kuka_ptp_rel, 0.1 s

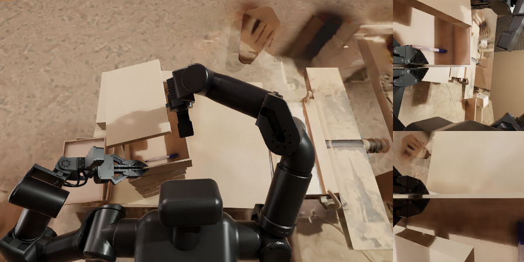R joints 44 -170 -61 -83 -9 -37 62, 470 49 497, 33 6 -94, -22 98 -1, 6. L joints 14 56 68 -158 75 73 -63, 218 165 514, 17 -80 -57, -98 -21 1, 6. Camera 1 -33 1341, 40 2 -91, 2 -100 -1

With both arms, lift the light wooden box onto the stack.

R: PTP_REL {A1 0.46, A2 -0.44, A3 -0.51, A4 0.50, A5 0.07, A6 0.01, A7 0.35}
R: GRIP(0.0)
L: PTP_REL {A1 2.22, A2 -0.08, A3 1.94, A4 -0.03, A5 0.39, A6 -1.01, A7 0.28}
L: GRIP(0.0)
